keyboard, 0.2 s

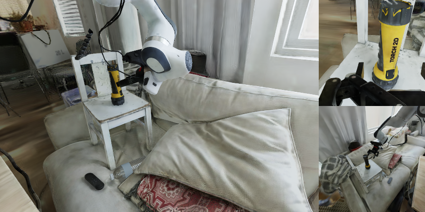R -186 250 741, -81 32 50, 54 5 84, 89. Camera 668, -4 47 88, 100 8 0

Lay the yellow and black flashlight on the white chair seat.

> w1
